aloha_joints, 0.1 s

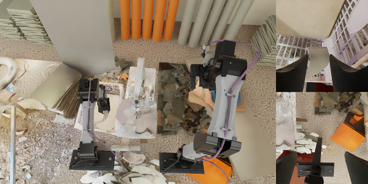R joints -11 86 109 -88 -6 -10, 274 -271 814, 43 2 -90, 0 -100 -2, 87. L joints 5 160 85 -8 1 -6, 379 258 256, 11 0 -99, 20 -98 2, 39. Camera -123 7 1436, 50 0 -86, 3 -100 1
[0.089, 2.800, 1.478, -0.140, 0.010, -0.109, 0.45, -0.195, 1.505, 1.909, -1.535, -0.108, -0.171, 1.00]

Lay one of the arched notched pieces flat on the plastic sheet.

[0.086, 2.905, 1.526, -0.027, -0.012, 0.027, 0.00, -0.195, 1.505, 1.909, -1.535, -0.108, -0.171, 1.00]
